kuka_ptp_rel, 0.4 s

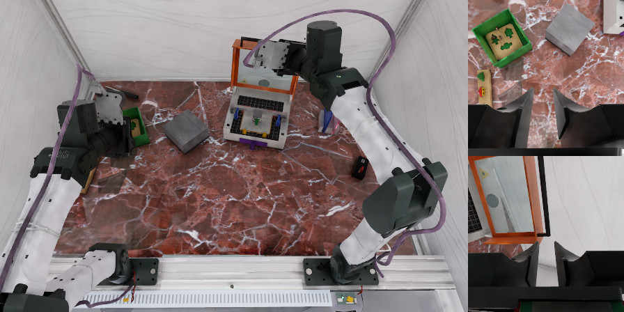R joints 19 97 97 -22 -1 -73, 505 -166 352, 87 32 -36, 43 -17 89, 24. L joints -3 58 58 -38 6 5, 295 280 232, 77 -14 -62, -17 -98 0, 28. Camera -120 2 857, 51 -1 -86, 0 -100 1

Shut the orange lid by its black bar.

R: PTP_REL {A1 0.11, A2 5.75, A3 4.39, A4 1.70, A5 0.21, A6 0.51}
R: GRIP(22.9)
L: GRIP(28.1)
